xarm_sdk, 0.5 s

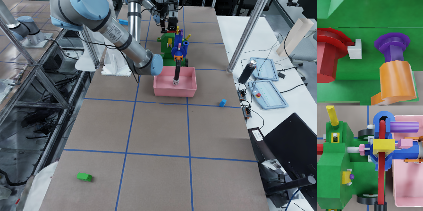R 394 -41 395, 9 1 -100, -2 -100 -2, 45. L 461 170 165, -2 -50 -87, -100 3 0, 18. Camera 420 -1132 1012, -3 57 -82, 100 5 0
right.set_servo_cartesian([394.4, -41.0, 394.5, -179.1, -5.1, -1.4])
right.set_gripper_position(441)
left.set_servo_cartesian([460.9, 169.7, 165.3, 179.8, -30.0, -91.4])
left.set_gripper_position(176)

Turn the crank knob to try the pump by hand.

right.set_servo_cartesian([394.4, -41.1, 394.6, -179.1, -5.1, -1.4])
right.set_gripper_position(439)
left.set_servo_cartesian([447.5, 170.3, 162.6, 179.9, -29.9, -91.5])
left.set_gripper_position(1)
